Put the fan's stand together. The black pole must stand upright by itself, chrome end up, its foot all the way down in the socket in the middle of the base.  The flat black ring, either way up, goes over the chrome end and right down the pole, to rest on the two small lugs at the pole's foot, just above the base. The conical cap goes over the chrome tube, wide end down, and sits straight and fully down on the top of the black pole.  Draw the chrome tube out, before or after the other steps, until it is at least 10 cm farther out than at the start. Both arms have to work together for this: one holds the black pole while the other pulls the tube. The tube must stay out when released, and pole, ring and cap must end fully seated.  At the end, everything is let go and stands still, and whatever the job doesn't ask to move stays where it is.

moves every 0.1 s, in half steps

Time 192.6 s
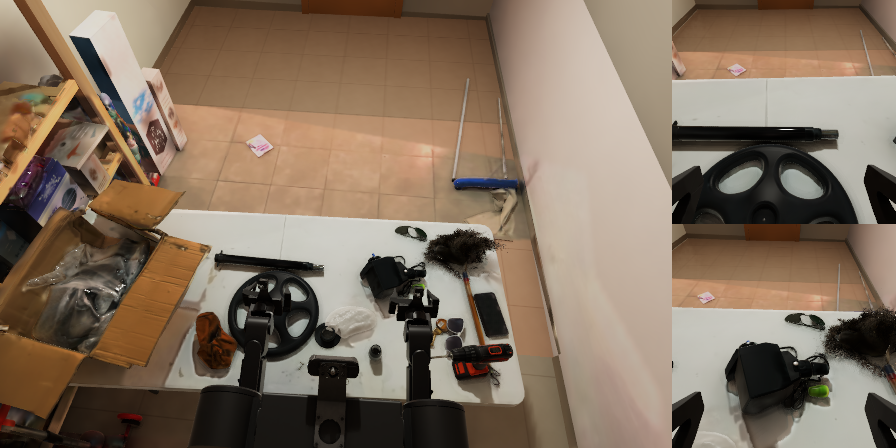C556 R565795383506537593600498495099e570806266 L455799390509539591600499491099e433807274

R484512499497484494500 L504504498512510508500
R457526496493468493500 L507512496517520516500
R460538493491464489500 L504532490515522522494
R455544493490462490500 L500544489512520522494
R452548493488462492500 L504542490512520522493
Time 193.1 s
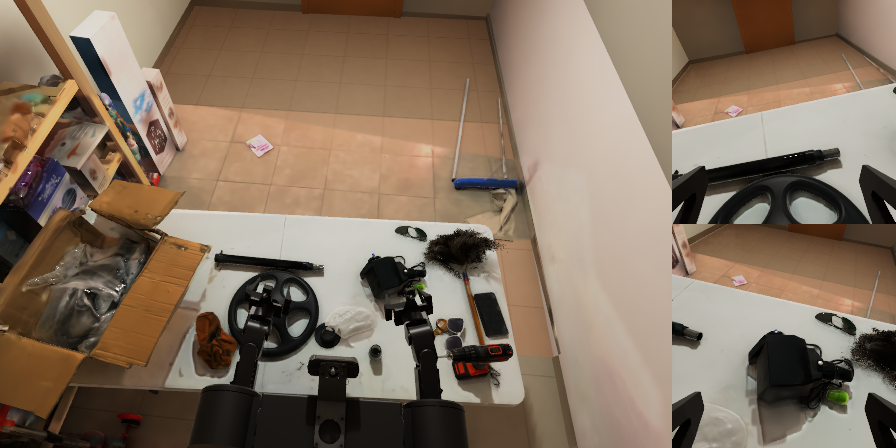C556 R557799382485541590597490521099e580804266 L457797390520521596596516477092e425805272

R455546493490464490500 L504536490515520522500
R453542494490462490494 L504538490513520521494
R452536499491462492494 L504540490513520521500
R458536501491462489495 L503540491513520521494
R456540497490462490500 L503540491513520521500
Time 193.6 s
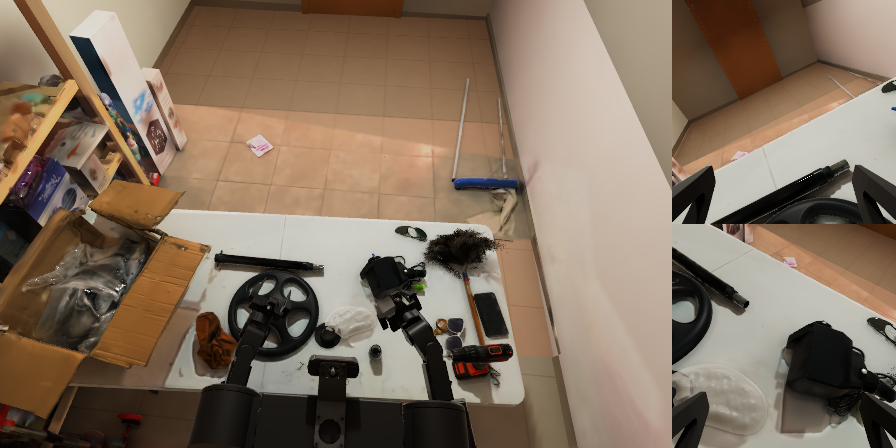C556 R547808380461550578584484552092e592799272 L460799389535505594586538466083e415801272

R456540497490464490500 L501540490513520521494
R457540496490464490500 L501538493513520521500
R455538496491462492500 L500536494515520522494
R459538497490462490500 L501534496515520522500
R457540496490464490494 L500528500516520521494
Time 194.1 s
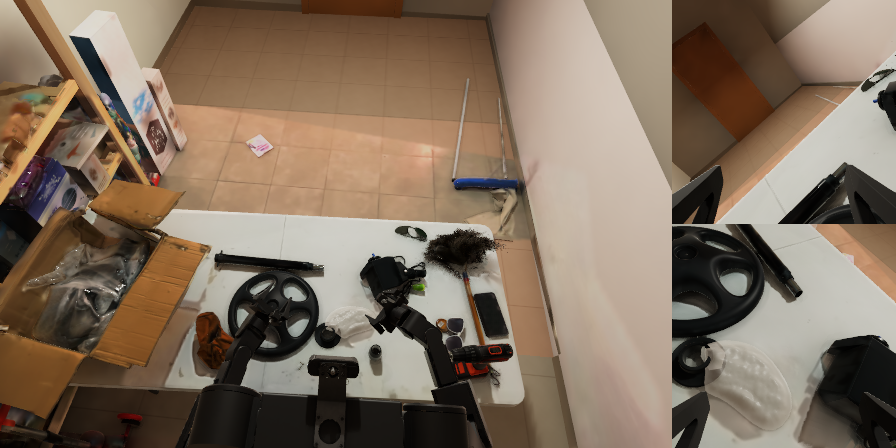C556 R537815379444559559560481577091e598794283 L463803387552495585570559460074e407798275

R459538497491464489494 L499524501518518519500
R459540494490464490495 L499528501516518521495
R462540494490464490500 L500530500516518521500
R463542495490464488500 L499528501518518522494
R462542494490464488500 L497528503516518521500
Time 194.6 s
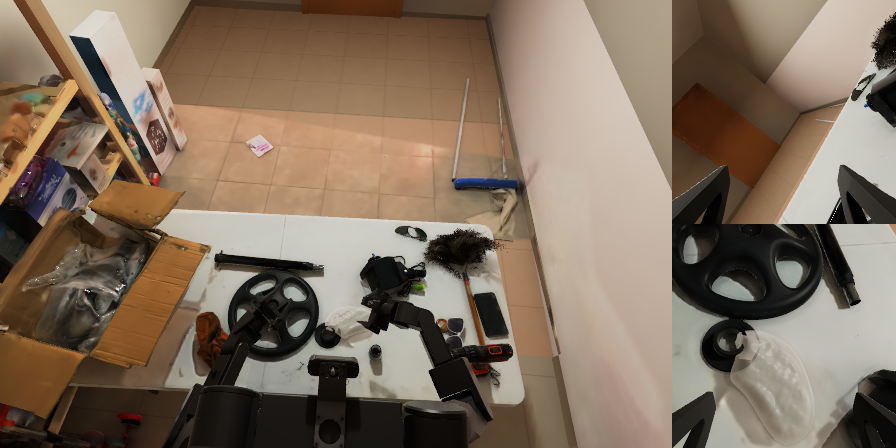C556 R527823377435567534530482594084e599790298 L466805386568488572551578464065e403795282

R459540497491464489500 L497530500516518521494
R457540496491464489500 L496528502518518522500
R449538493490464490494 L496528502516518521494
R447536492490462490494 L497526503516518521500
R452536493488464489495 L497526503518516522494
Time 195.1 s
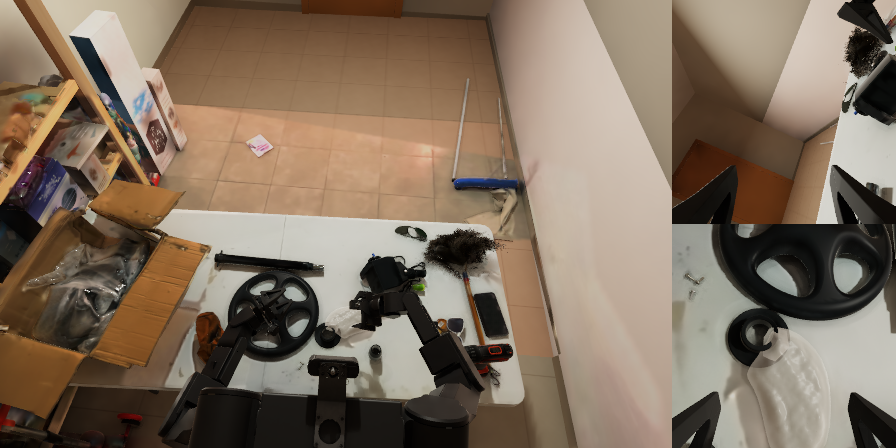C556 R519831376435576509497486599078e594784315 L468808385583488555531592474055e400792289

R453536494488464489500 L496526502519518521500
R452538493490462490500 L496528502518518519495
R450538492490464488500 L493528504518516522500
R453542491490464488500 L494526503518516522494
R454544490491464489500e432440590 L493524504516516521500
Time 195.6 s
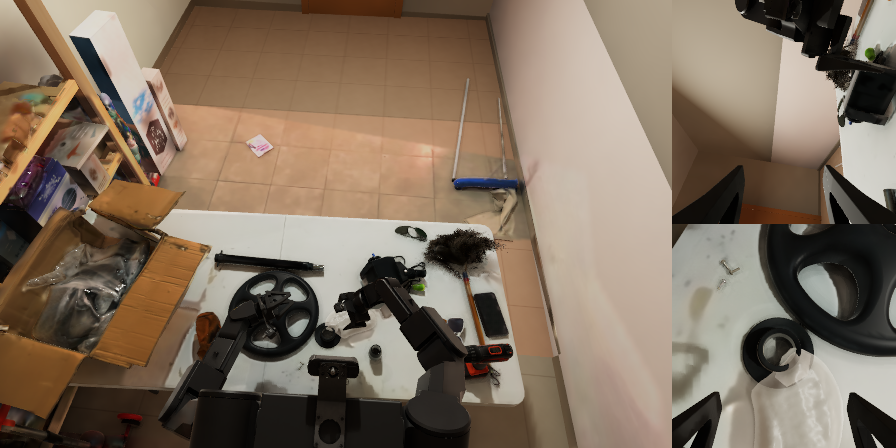C556 R509839375442580484466494594077e583776333 L470811383593493536511599491047e399790297

R473532491493476490500e452452562 L490520505507508513500
R494536495497488489495 L489516506503502508500
R497540494497494494495 L492516500503504508500
R497542492496494493500 L492516503503504508500
R487528496498494496500 L489512506504502507500
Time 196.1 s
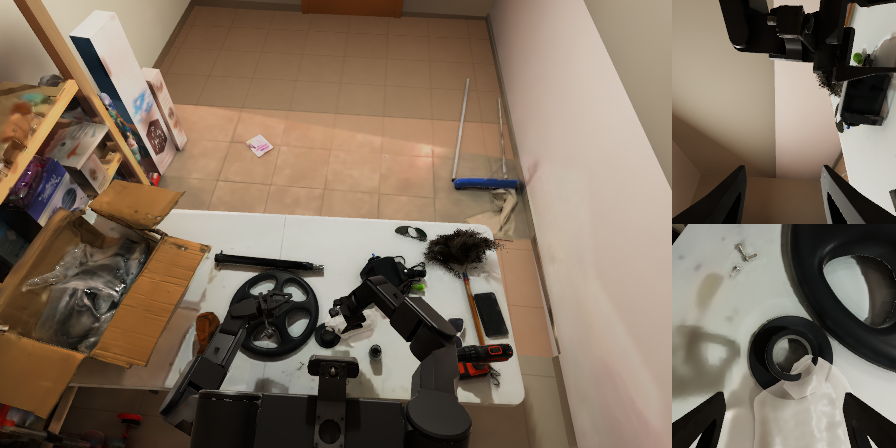C556 R507847374448582476457499590072e576770341 L471813383595496530505600497046e399789300

R484520499499494499500 L490512505503502506500
R493518499498494496500 L492514503500502506500
R494520500498496496500 L492512503
R490516499 L492510503500500506500
R494518497500496497500 L492512503502502507500
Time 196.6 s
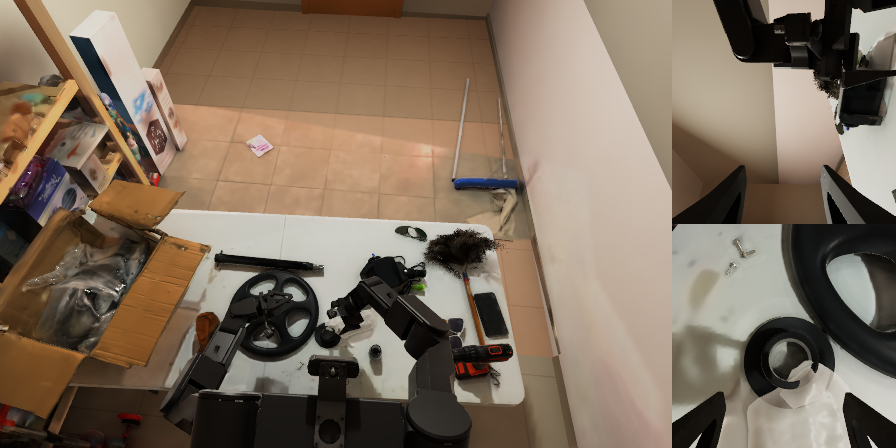C556 R506851374448582474455499589072e571769343 L471813383596498527502600500046e399789301

R494514497 L490510505
R494508497 L487510505
R492502500e485490510 L489510503
R492502500e488490510 L489510500
R493500499 L492508500
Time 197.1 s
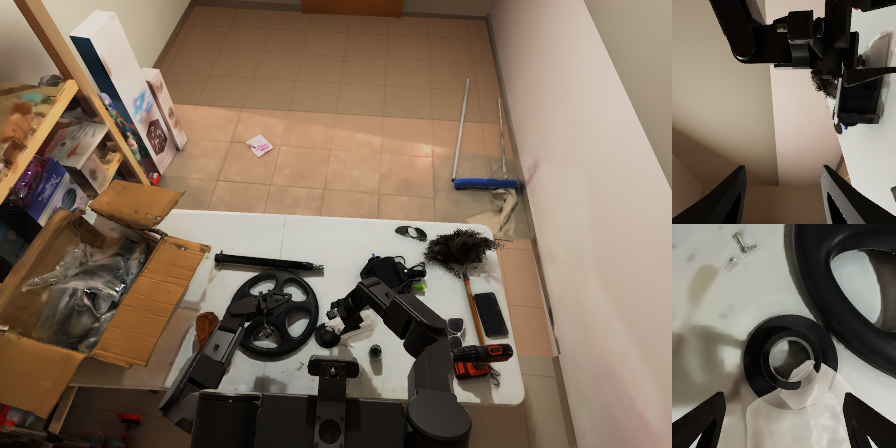C556 R506852374449582474454500589072e570768344 L470814384596499527500600501046e399788302

R493500499 L496506499
R496500499 L499504499
hold
hold
hold
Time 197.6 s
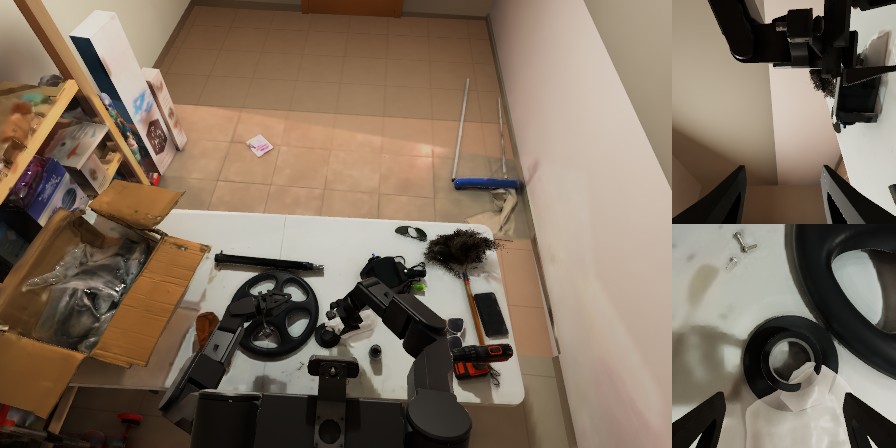C556 R505852373450582474453500588072e569768344 L470814384596500527500600500046e399788302

hold
hold
hold
hold
R483522495
R473540491
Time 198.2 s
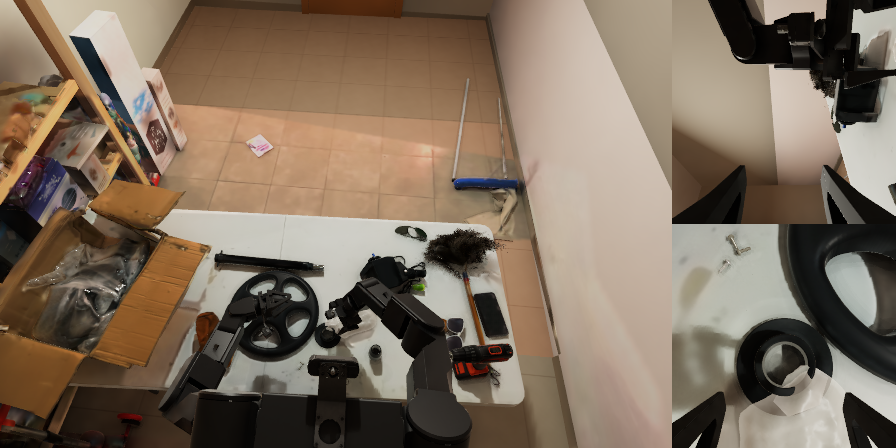C556 R503853374448582475454498589072e567768345 L470814384596500527500600500046e399788302

R477538487
R485536483
R497542483
R498546479496500496500
R492540473496498496500
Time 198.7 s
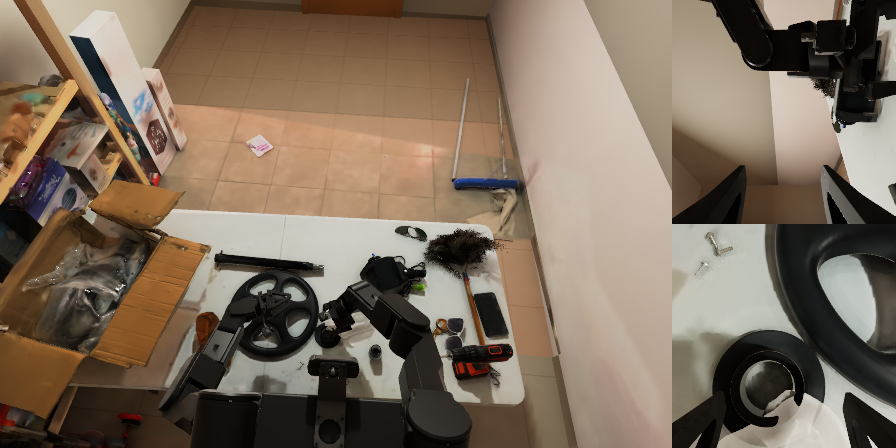C556 R498859375449582475453498588072e558769346 L470814384596500527500600500046e399788302

R496538475
R502534477
R506534479
R504534479
R501534476
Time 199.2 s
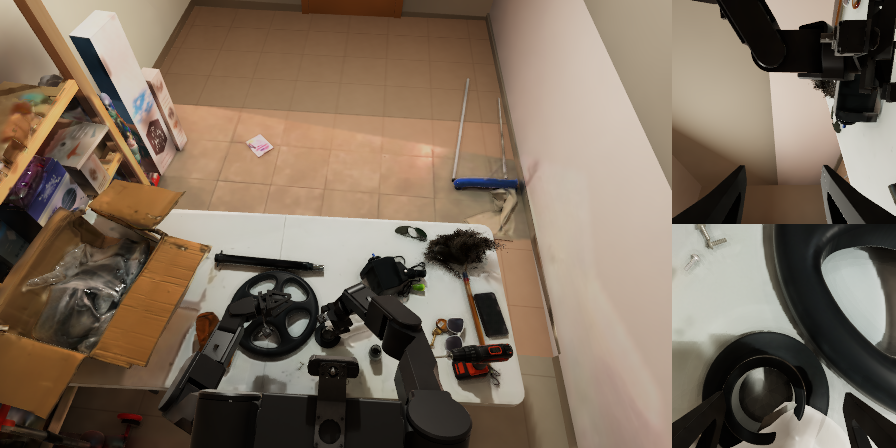C556 R497863375449582475453498588072e553769346 L470814384596500527500600500046e399788302

R499532475
R505528474
R505526474
R505526474
R505526474
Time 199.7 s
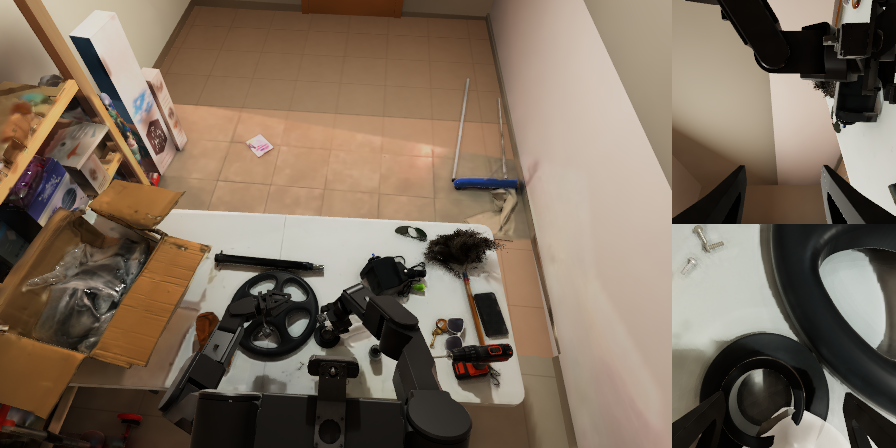C556 R497863375448582475454498589072e551769346 L470814384596500527500600500046e399788302

R505526474
R505526474
R505526474
R505526474
R505526474
R505526474
R505526474
R505526474
R505526474
R505526474497498497460
R505526474497498497460
R506526476498498496460
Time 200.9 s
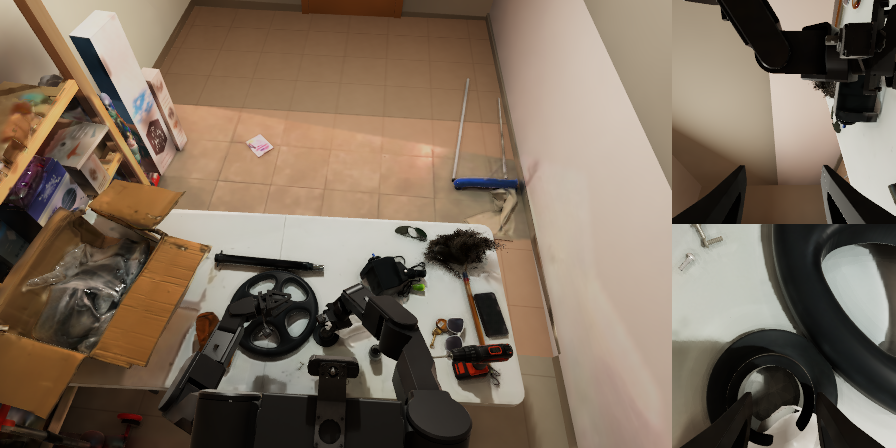C556 R497864375449582475454498589030e550769346 L470814384596500527500600500046e399788302

R503524467496500499462e498518487
R505522472494500497479
R506518473496498499495
R511518477
R508518477
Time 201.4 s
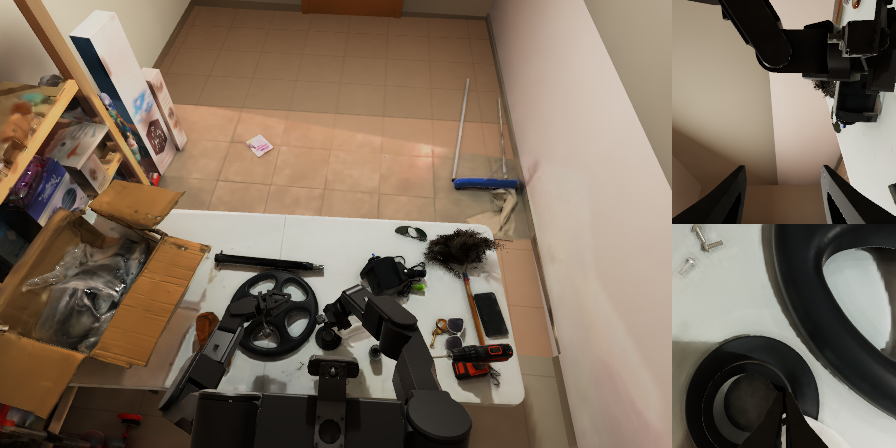C556 R496864374448582475454498589002e550769346 L470814384596500527500600500046e399788302

R505518477
R494512451
R484506424
R484506424492498506499
R486472440493498507499
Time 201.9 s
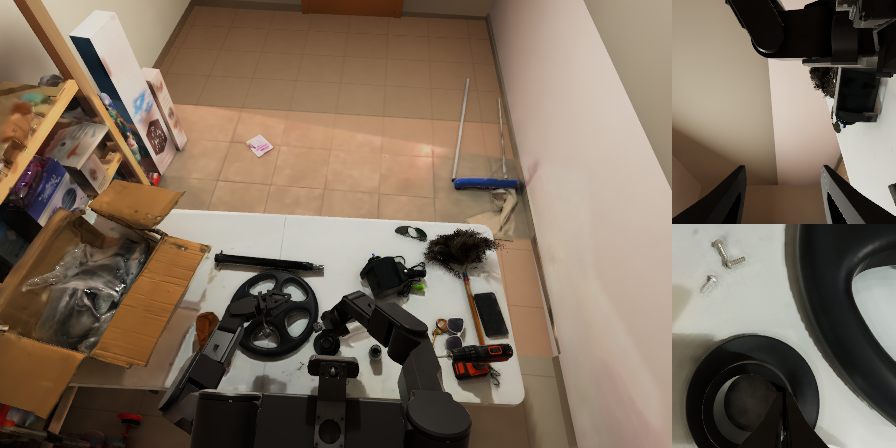C556 R494864368450583475453498588002e558773343 L470814384596500527500600500046e399788302

R489434459
R487402482499510510499
R493394510500520508499e561536453
R487400532502528510499e538538454
R481414537500536511499
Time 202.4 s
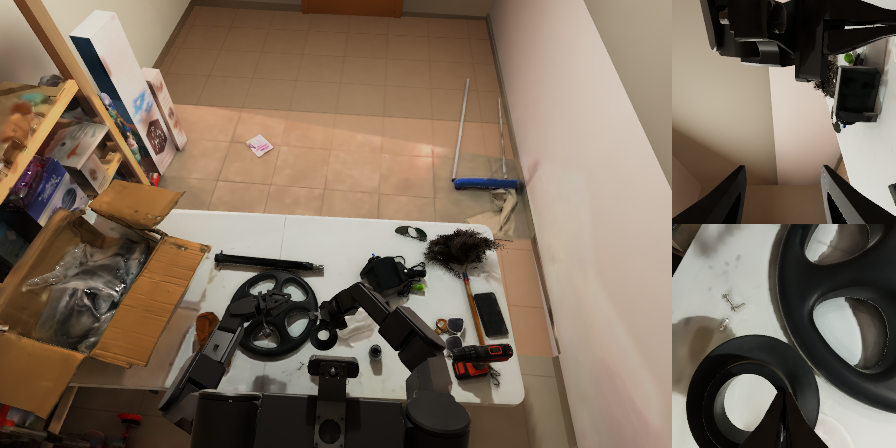C556 R492841370449584482468500595002e571779335 L470814384596500527500600500046e399788302

R495434540500536506499
R498438540500538506499
R498436540500538506499
R497434538500536506499
R500436538502534504499
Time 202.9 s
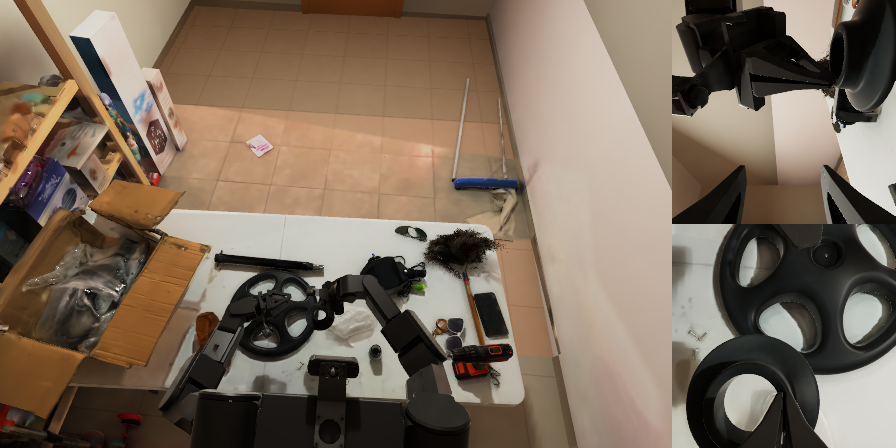C556 R492825382445584501502500600001e572783331 L470814384596500527500600500046e399788302

R497434538503536506499
R495432537502536504499
R490430534502534507499
R484454517502518507499
R490478499503504506499
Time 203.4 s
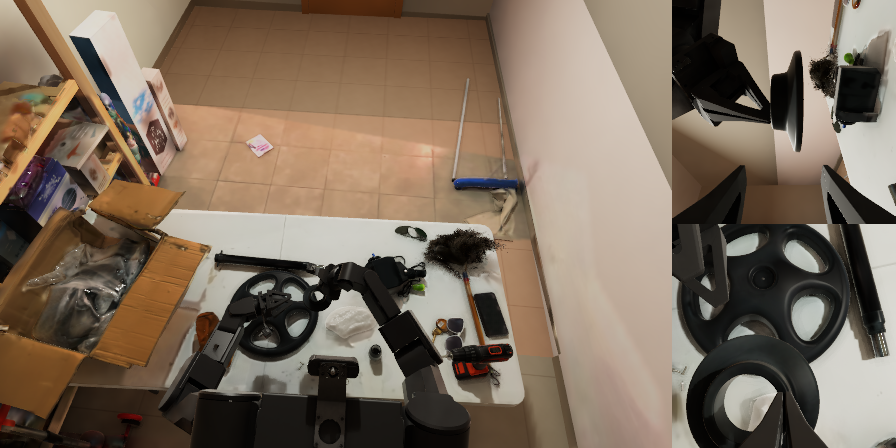C556 R491811392447583516527499596001e570784330 L470814384596500527500600500046e399788302

R503498494
R504500493
R505502494
R505504494
R504504496
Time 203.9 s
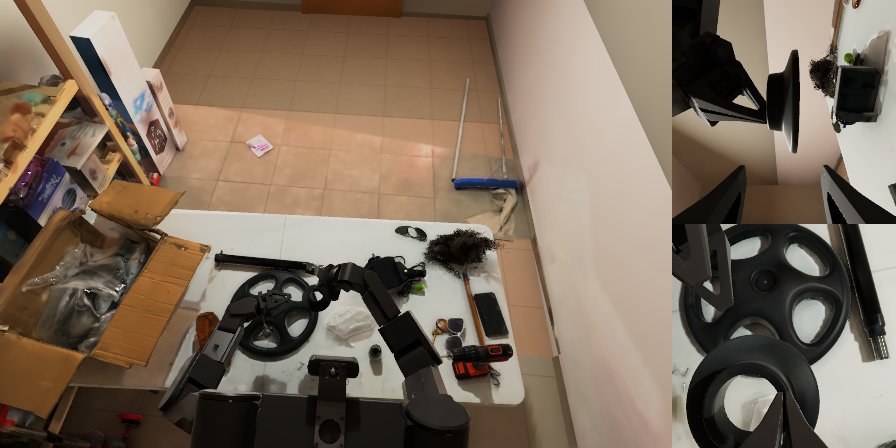C556 R490811391446582516527499596001e570784330 L470814384596500527500600500046e399788302

R503504497
hold
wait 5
L521506495
L538510492
L548510487
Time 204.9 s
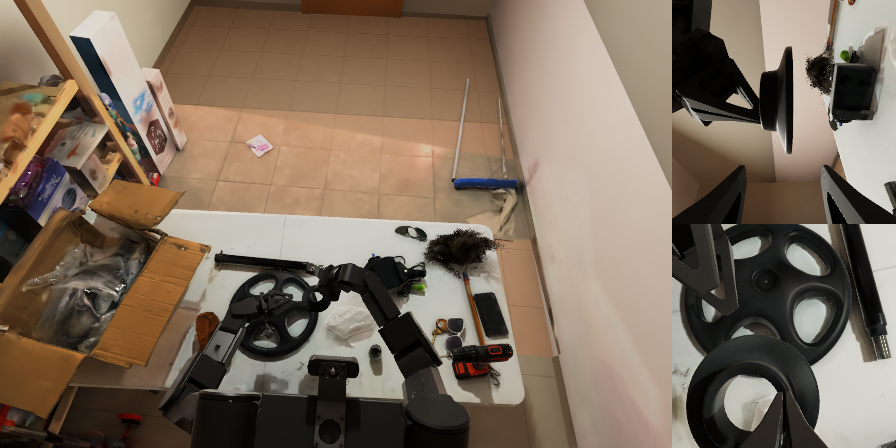C556 R490811391446582516527499596001e570785329 L472816384596501529498600500046e400789302

L549504486
L542500490
L534498493
L531498496
L531494499
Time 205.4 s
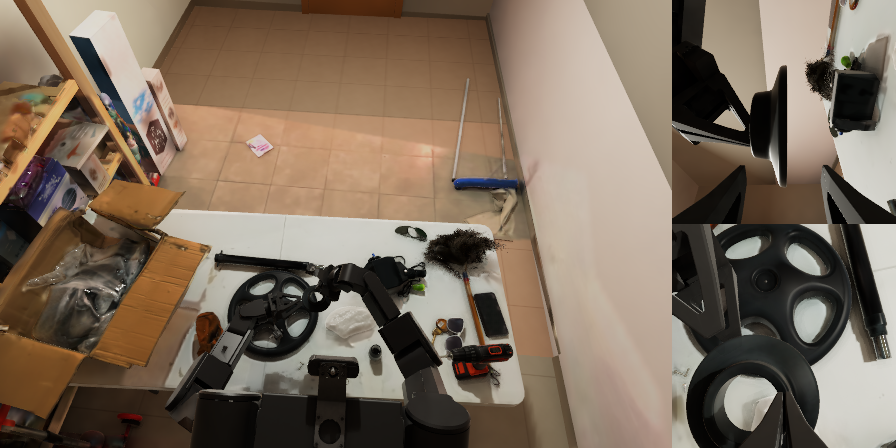C556 R490811391446582516527499596001e570785329 L478817383596501528499600500046e403791303

L530494501
L528494502
L527492503
L521492504
L517492502
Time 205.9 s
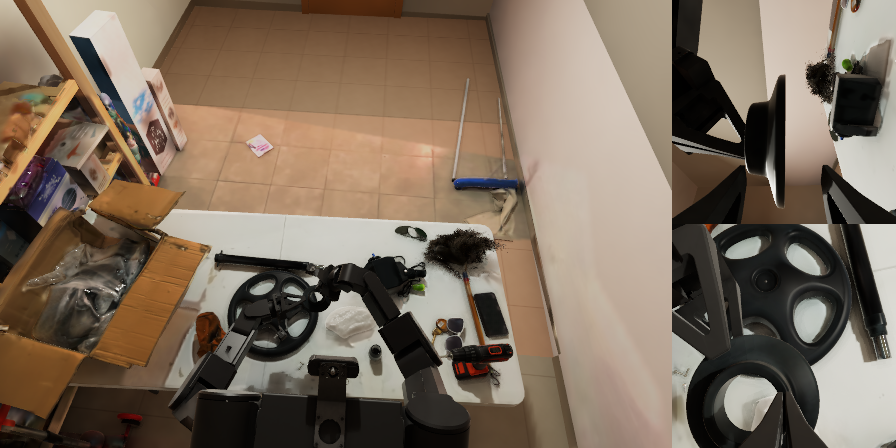C556 R490811391446582516527499596001e570785329 L481817383596501528499600500046e404791303

L513494501
L513494501
L513494501
L513494501
L510494501
L504496501
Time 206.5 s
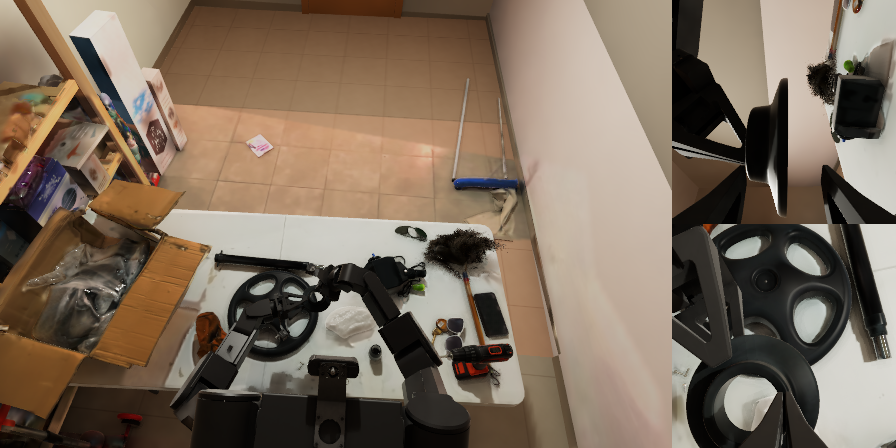C556 R490811391446582516527499596001e570785329 L483817383596500528500600500046e405792304

L501496501
hold
hold
L503498500501500499460
L501498499501500499460
L500500500500500500469
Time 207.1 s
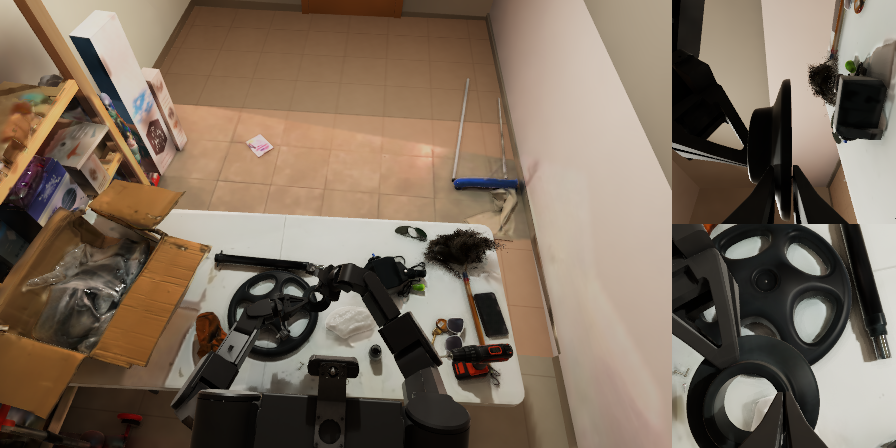C556 R490811391446582516527499596001e570785329 L483817383596500527500600500009e405792304

L497502500500500500490
L497500500500500500492
L497502500500500500492
L497500500500500500492
R499500499500500500521
R500500500500500500521
R500500500500498500517
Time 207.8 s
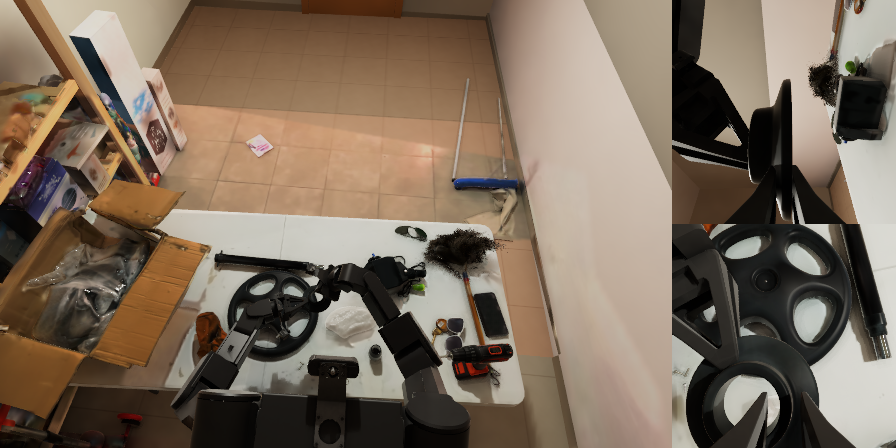C556 R490811391446582516527499596020e570785329 L483817383596500527500600500009e405792304

hold
hold
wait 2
L476520494
L453538489
L453548491494496503492
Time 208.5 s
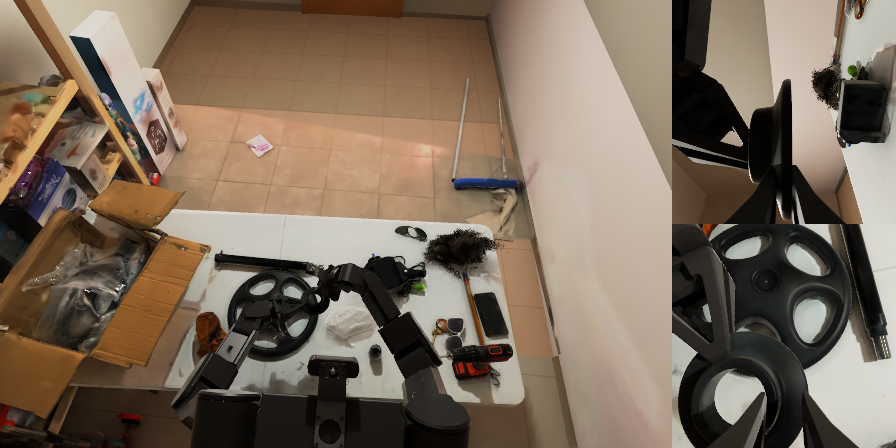C556 R490811391446582516527499596022e570785329 L481818382597498525501600503008e405792304

L438542510490484507492
L428530520487478507492
L431522520489482506492
L437524532488478510492
L443528545483470512492
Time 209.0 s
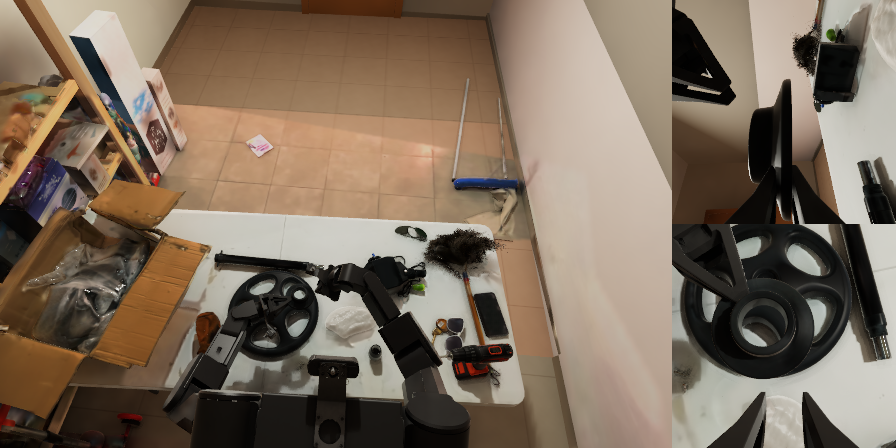C556 R490811391446582516527499596022e570785329 L469823387592506538496600495008e401790302

Re510492507 L458518532490480507492
Re511492505 L456514535492480509492
R504500501 L449522548486472512492
R506496505 L454512540492478509492
R503496506 L455508542493480510492
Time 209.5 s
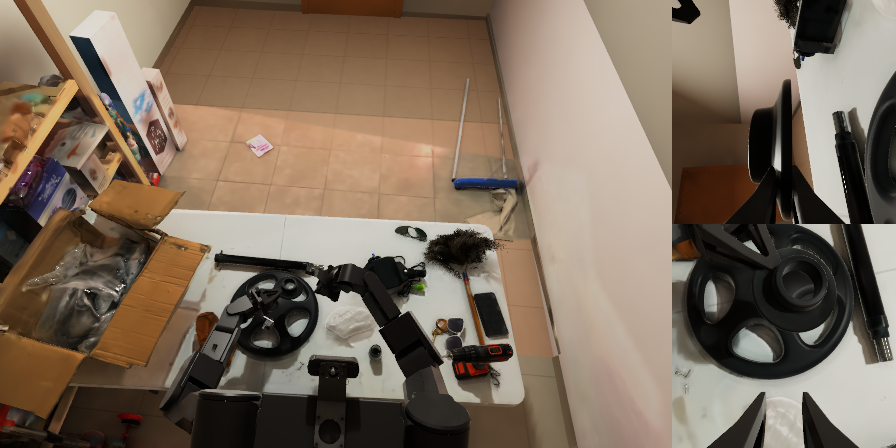C556 R490811391445582516527499596022e570784330 L459828398581518556491598482008e399788303

R503498503 L449520551488472513492
L457512539493480510492
L454510540492480509492
L446522548486472512492
L454514540492478509492
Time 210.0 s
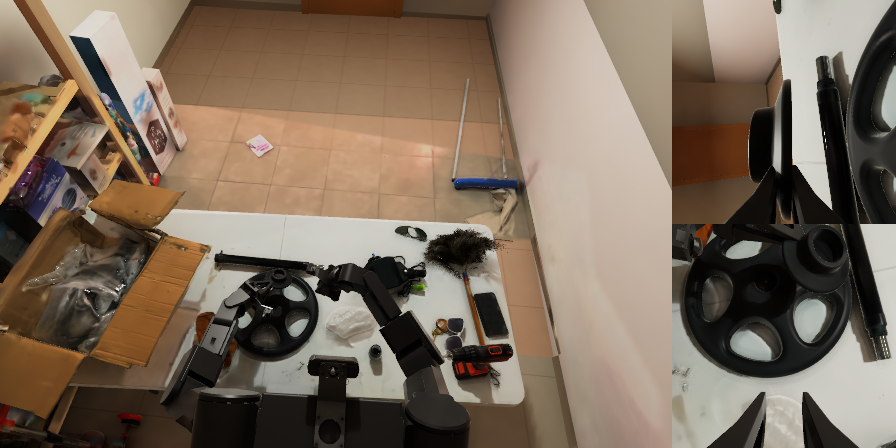C556 R490811391445582516527499596022e571784330 L449832409566530569488595470008e399787306

L457508542492480509492
Re509492505 L452520548486474512492
Re509492505 L459514541492480509492
R504500501501500499540 L463510542493478507492
R499496501501500501540 L459524546488472510492
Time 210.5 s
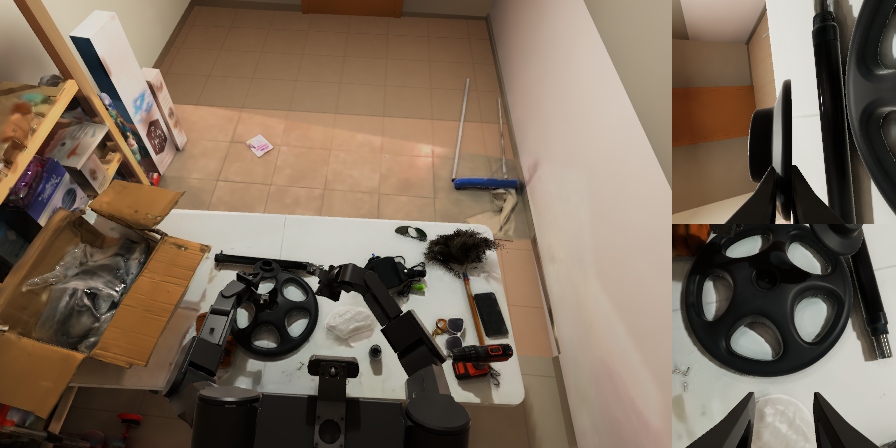C556 R491812391446582516527500596045e572783331 L438835419547541578487591460008e400785312

R497496500501500501535 L471518536490480507492
R497498500500500500515 L467512541490480507492
R497496500500500500506 L453520547486472509492
R497496500 L466516539490478507492
R497498500 L470514538492480506492
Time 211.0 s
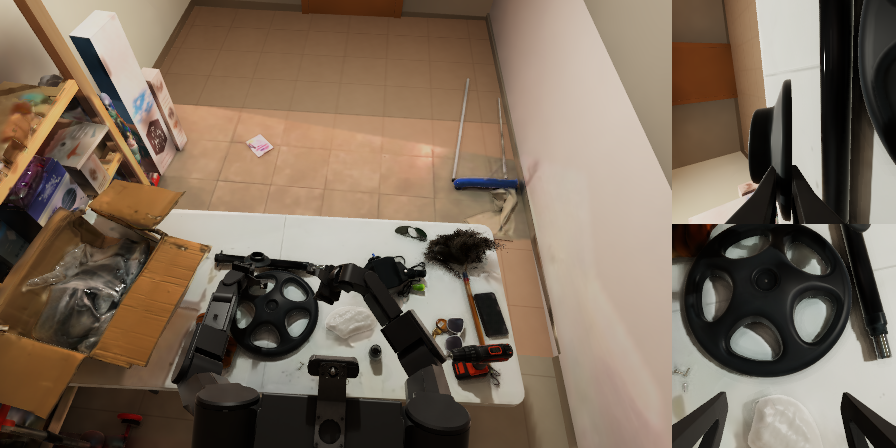C556 R491811391445582516527499596069e572783331 L430837430529550581490586450008e404783320

L466522534489478506492
L466524534487478507492
L479512522493488504492
L485512516494490503492
L482518513493488504492
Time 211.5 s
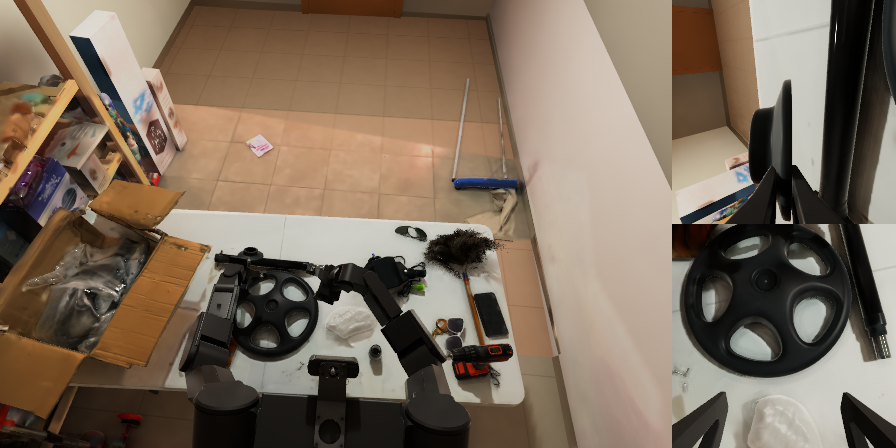C556 R491811391446582516527499596069e572783331 L423840436515556581493583444008e408781327

L483518515492490503492
L488510516494492503492
L486510512494492503492
L490514507494492503492
Re507494504 L492514506494492503492
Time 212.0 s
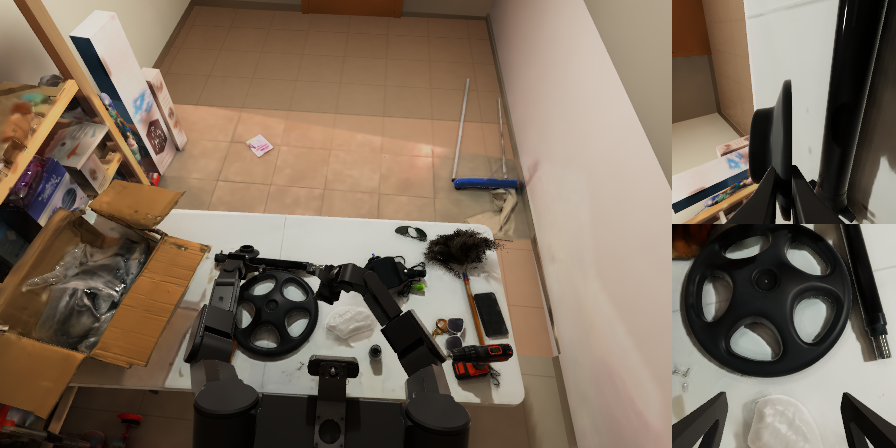C556 R491811391446582516527499596069e572783331 L420841440509559580495581441008e411779332

Re507494504 L492512509496494502492
L493508507
R507500501 L494508503
R504500501 L501510499
L503510497
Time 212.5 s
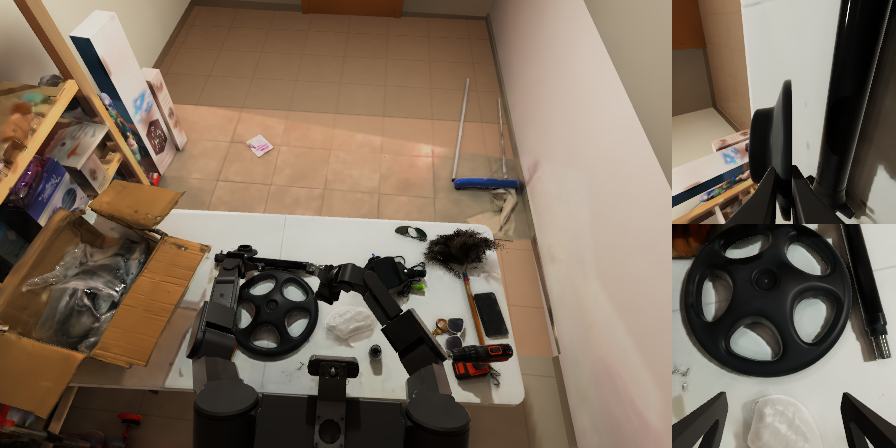C556 R490811391446583516527499596069e572782331 L418842441506561579496579439008e412777334

L504506498
L504504498
L503504500
hold
hold
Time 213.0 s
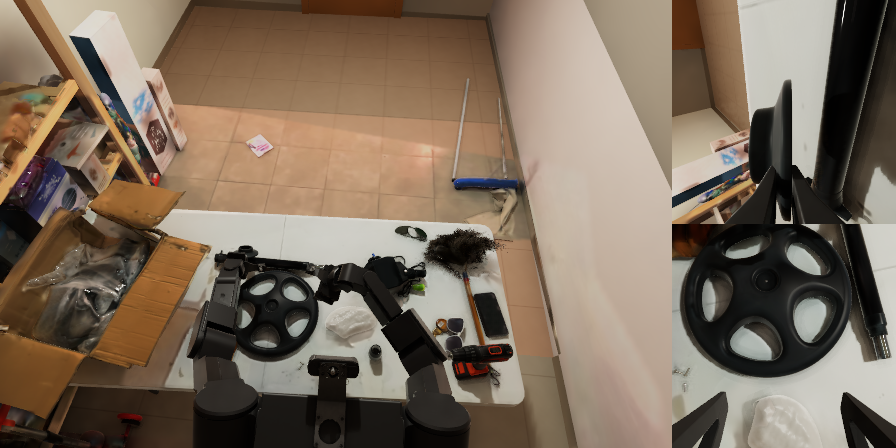C556 R490811391446582516527499596069e573782331 L419843441506561579496579439008e413777335

hold
hold
L500516500496498502492
L501534499493498502492
L501548496492500500492
L498556490489500500492
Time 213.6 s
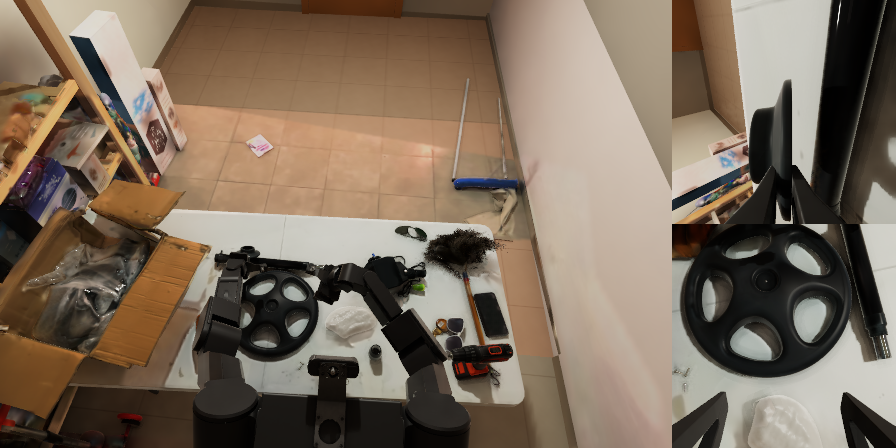C556 R490811391446582516527499596069e573782331 L420847442507562578495578438008e416775339

L475546477483486500492
L461530469480476501492
L463508476489478497492
L452508472489478497492
L448510468489476497492
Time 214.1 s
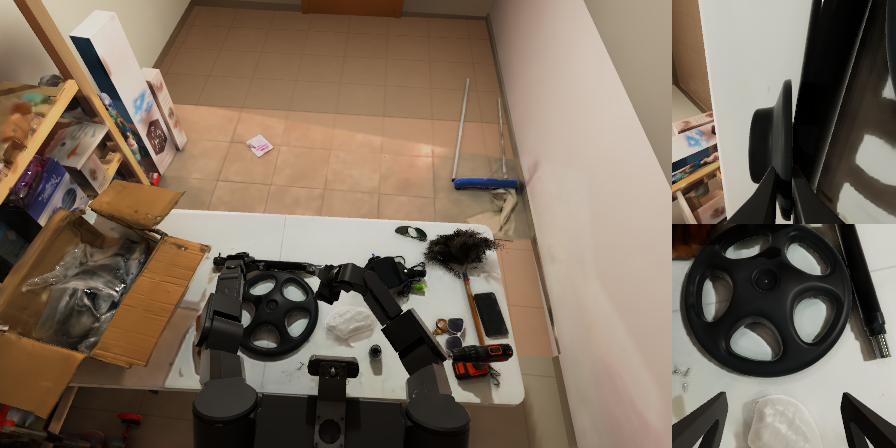C556 R490811391446582516527499596069e573782331 L414850439494572570507570429008e417774341

L450514466486476498492
L451518465486476498492
L451516465484474499492
L456512459489474497492
L465508453494474497492
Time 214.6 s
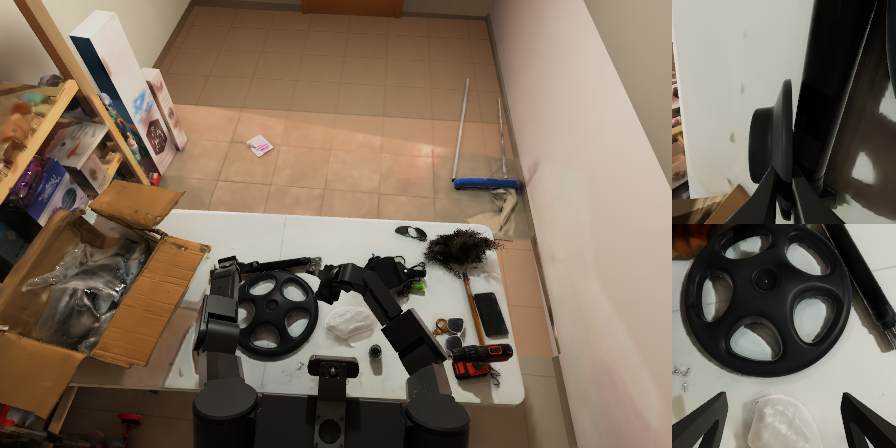C556 R490811391446582516527499596069e573782331 L405852432481579559524562425008e415776338

L473508450500476497492
L480508448500476497492
L482504452499478499492
L482504455500478497492
L483504454500476497492
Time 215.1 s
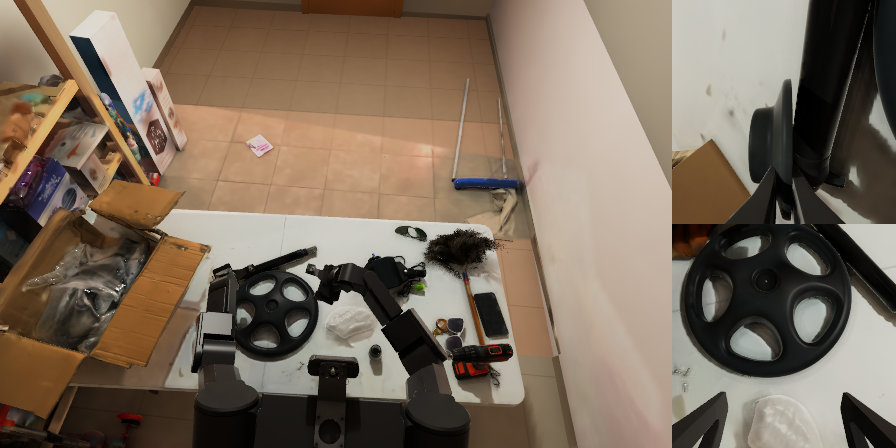C556 R490811391446582516527499596069e573782331 L400852423469579553540561432008e413785326

L486506451497476497492
L492508451497474497492
L500510453498472496492
L513512457500468494492
L523514461497466494492
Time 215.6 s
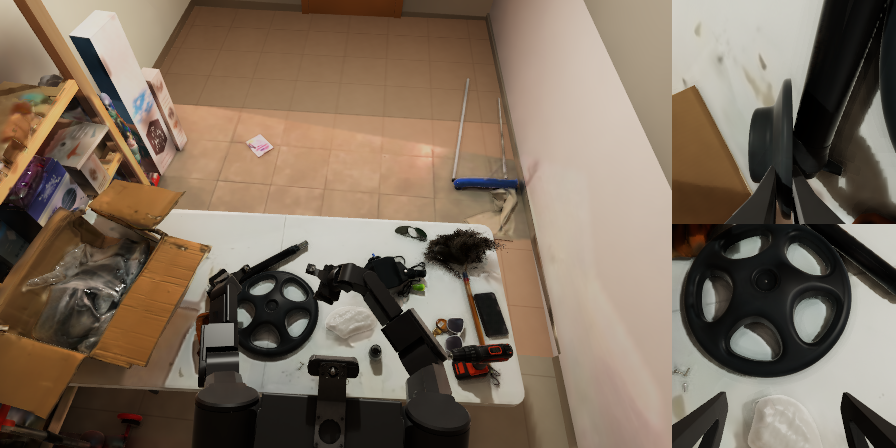C556 R490811391446582516527499596069e573782331 L398850415457579544555561443008e416791320

L530516465497466494492
L533516468498466493492
L526480475498482493492
L518444484498500493492
L520432491513516495492
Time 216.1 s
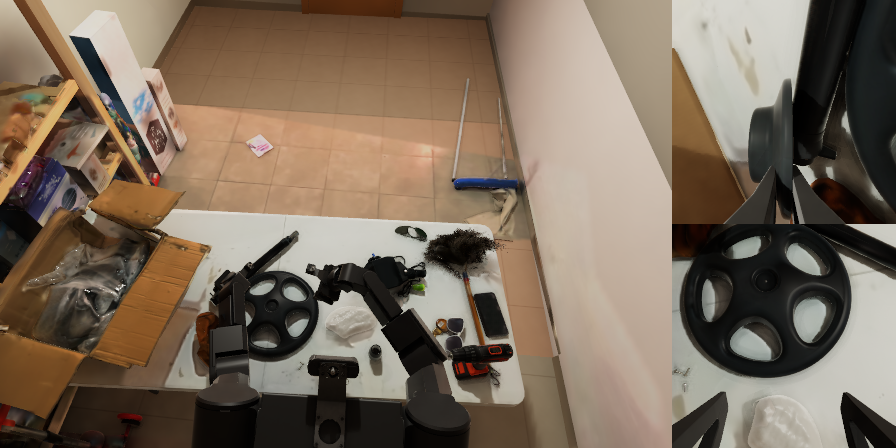C556 R490811391446582516527499596069e573782331 L404845409453582533567557452008e424795316

L528428499525526496492
L535450489525532499492
L534470485521532501492
L517484488513520501492
L518484492513518501492
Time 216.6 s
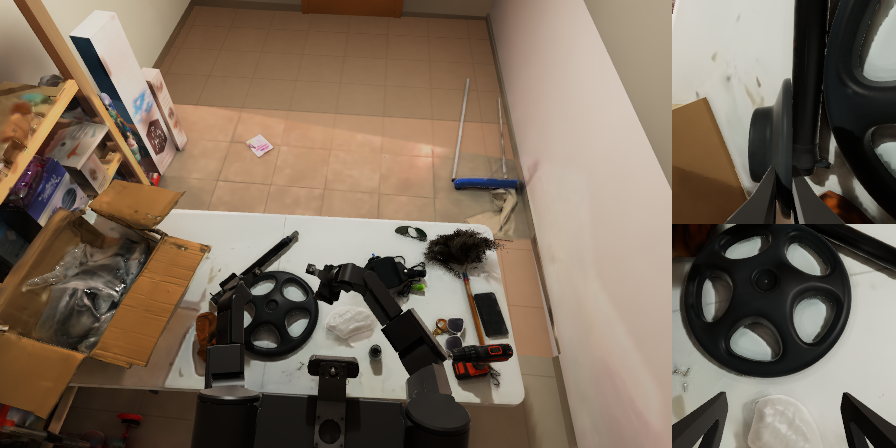C556 R490811391446582516527499596069e573782331 L413838408466577554557563447008e421799305

L521484492514520500492
L522484488513520501492
L510494487507512501492
L507490490506510500492
L508486494508512500492
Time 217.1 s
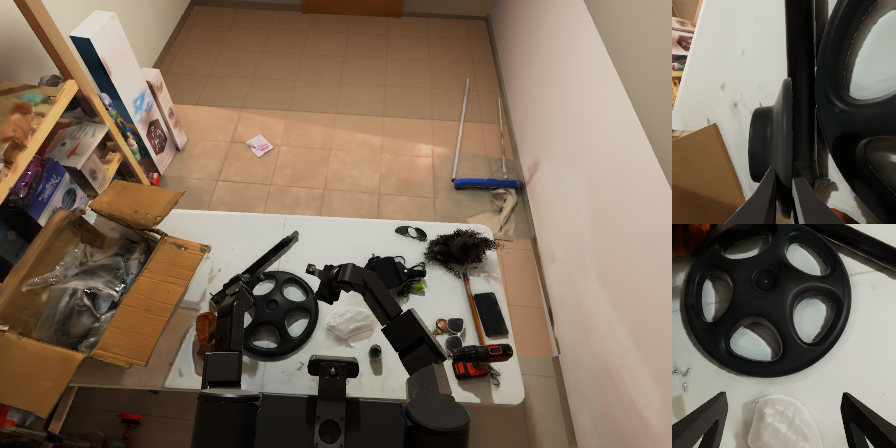C556 R490811391446582516527499596069e573782331 L418837408474572564551567446008e418799301

L511488491508512500493
L510496487504512501493
L510494490507512501493
L508490491507512501493
L504492490504508501493
